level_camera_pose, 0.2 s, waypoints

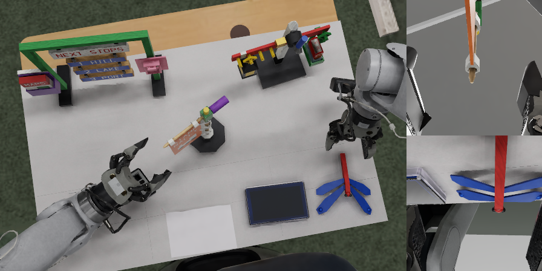R 314 1104 161, -10 89 -44, 99 7 -9, 76. L -95 993 128, 79 -27 56, -58 -2 81, 66. Camera 1186, 0 99 17, 100 0 0
R578776290490589456599507491076 L476748282579473556442498581066

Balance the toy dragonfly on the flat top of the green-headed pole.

R579778290495588453600504496076 L476748282578473556441498581066
